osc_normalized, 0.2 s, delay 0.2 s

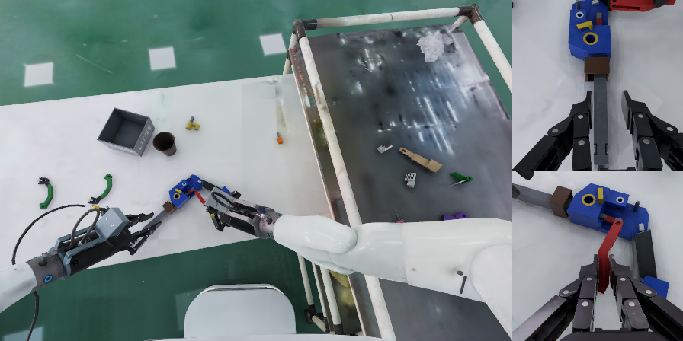R 282 101 54, 32 65 -69, 90 -44 0, 11. L 235 260 51, 45 -51 -74, -72 -69 4, 31. Camera 138 0 809, 32 -6 -95, -2 -100 5

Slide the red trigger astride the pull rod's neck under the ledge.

[-0.011, 0.008, -0.006, 0.000, 0.013, -0.002, 1.00, 0.003, -0.003, 0.001, 0.000, 0.000, 0.000, 0.34]
